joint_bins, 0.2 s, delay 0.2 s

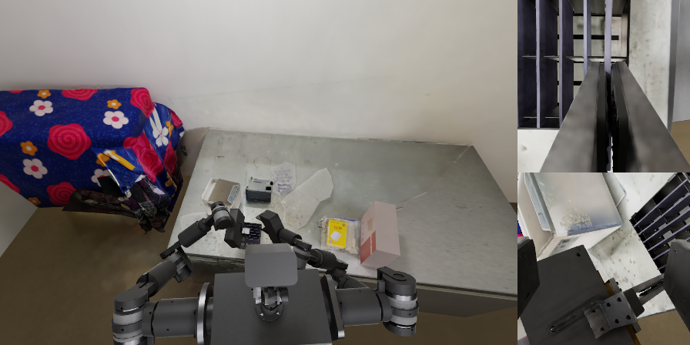R joints 132 -107 26 108 3 -101 -50, 382 -10 243, 62 43 -66, -54 -38 -75, 59. L joints -126 -96 147 -92 -39 99 30, 372 77 103, -5 -31 -95, -99 16 0, 1. Camera -113 35 1246, 62 -4 -79, -5 -100 0

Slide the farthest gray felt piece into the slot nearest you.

128 128 128 128 128 128 128 174 128 128 128 128 128 127 129 0
